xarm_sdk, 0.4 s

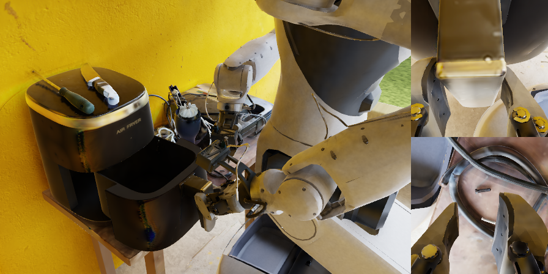R 248 49 42, -13 33 -94, 94 34 -1, 26. L 125 302 129, 85 5 -52, 5 -100 0, 42. Camera -204 737 619, 52 -68 -52, -80 -61 0
right.set_servo_cartesian([247.7, 49.1, 42.1, -179.6, -20.5, 109.9])
right.set_gripper_position(177)
left.set_servo_cartesian([125.3, 301.6, 129.0, -179.8, -58.4, 3.0])
left.set_gripper_position(281)

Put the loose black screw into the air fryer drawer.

right.set_servo_cartesian([247.2, 51.5, 28.7, -179.6, -20.3, 109.9])
right.set_gripper_position(180)
left.set_servo_cartesian([125.6, 301.6, 129.0, -179.8, -58.4, 3.0])
left.set_gripper_position(0)
